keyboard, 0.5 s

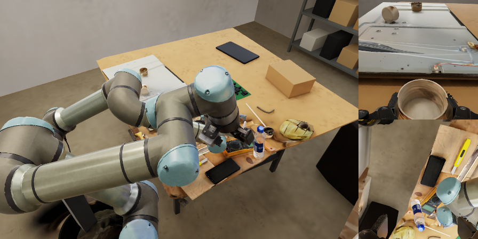R 159 567 519, 30 89 35, -76 0 65, 88. L 86 955 988, -49 50 72, 83 0 56, 58. Camera 993, 0 69 72, 100 0 0

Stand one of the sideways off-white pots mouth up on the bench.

L> f2 q1 z30
